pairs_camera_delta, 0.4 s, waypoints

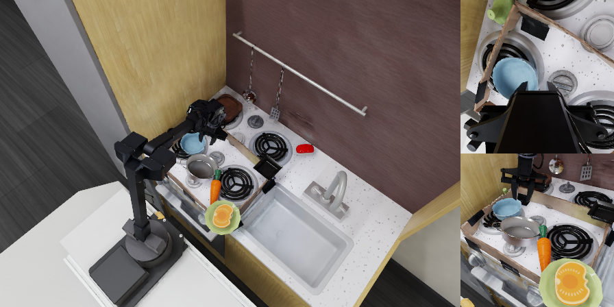R -68 -43 960, -22 44 87, 95 31 9, 23. Camera 946, 1 -51 -86

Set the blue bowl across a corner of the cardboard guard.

position x=-9 y=+17 z=+28 rotation rx=-0.4 ry=-0.7 rz=-0.5 grip=-1
